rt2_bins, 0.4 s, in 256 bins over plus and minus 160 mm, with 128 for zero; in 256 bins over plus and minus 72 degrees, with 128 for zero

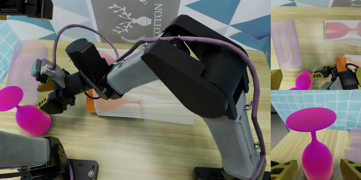R 168 291 132, -29 93 -24, 96 29 -6, 55. L 269 279 318, 47 2 -88, 2 -100 -1, 94. Camera -84 -5 568, 55 7 -83, 7 -100 -4

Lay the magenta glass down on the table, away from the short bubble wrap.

0 121 145 128 130 126 132 107 128 128 128 128 128 128 0
